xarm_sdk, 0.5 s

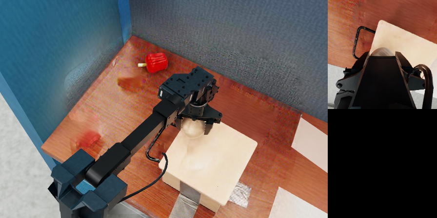R 352 -13 145, 0 0 -100, 42 -91 0, 48. Camera 4 -193 879, 40 30 -87, 59 -81 0
arm.set_servo_cartesian([351.9, -12.7, 145.4, -179.8, -0.1, 24.7])
arm.set_gripper_position(722)

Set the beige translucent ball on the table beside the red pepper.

arm.set_servo_cartesian([362.2, -6.0, 149.0, -180.3, -1.9, 24.4])
arm.set_gripper_position(608)
